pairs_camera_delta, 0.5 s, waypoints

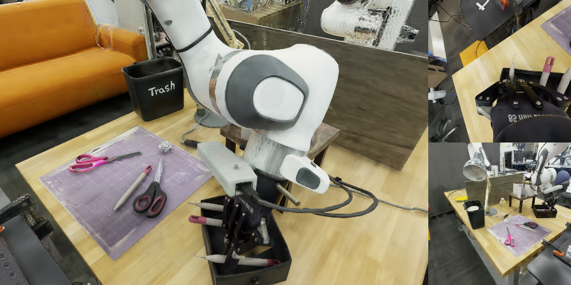R 26 194 436, -34 92 21, -32 -32 89, 12. Camera 486, -1 -79 -61

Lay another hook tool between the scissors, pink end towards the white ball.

position x=-15 y=-31 z=-28 rotation rx=-0.2 ry=-0.3 rz=+0.3 grip=-12
